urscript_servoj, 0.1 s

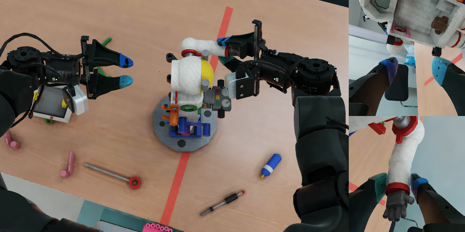R joints 60 20 -59 35 -41 12 57, 438 -28 232, 30 87 -40, 42 25 87, 26. L joints -41 -45 59 45 21 9 -77, 340 142 223, 27 -96 -11, -34 1 -94, 40. Camera 60 -38 912, 30 9 -95, 28 -96 0
servoj([1.0476, 0.3535, -1.0312, 0.6035, -0.7222, 0.2133, 0.9876]) # right
rq_move(186) # right
servoj([-0.7123, -0.7933, 1.0255, 0.7783, 0.3689, 0.1617, -1.3500]) # left
rq_move(147) # left

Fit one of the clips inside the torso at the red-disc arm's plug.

servoj([1.0372, 0.3648, -1.0249, 0.6225, -0.7124, 0.2179, 0.9729]) # right
rq_move(255) # right
rq_move(145) # left
